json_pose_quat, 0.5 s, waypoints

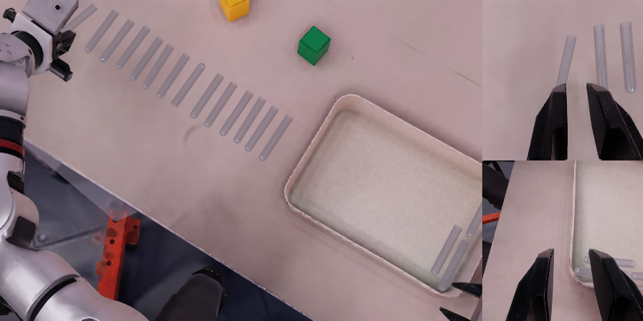R 237 -151 94, 5 76 -65, 99 4 14, 28. L 312 452 50, 65 9 -75, -6 -98 -17, 16. Camera 70 41 922, 22 13 -97, 49 -87 0
{"right": {"position": [0.237, -0.151, 0.094], "rotation": [0.258, -0.606, -0.675, -0.332], "gripper": 0.028}, "left": {"position": [0.312, 0.452, 0.050], "rotation": [0.070, -0.935, 0.057, -0.343], "gripper": 0.016}}

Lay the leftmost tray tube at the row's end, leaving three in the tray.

{"right": {"position": [0.230, -0.167, 0.098], "rotation": [0.262, -0.609, -0.672, -0.331]}, "left": {"position": [0.314, 0.450, 0.065], "rotation": [0.071, -0.929, 0.057, -0.360], "gripper": 0.015}}
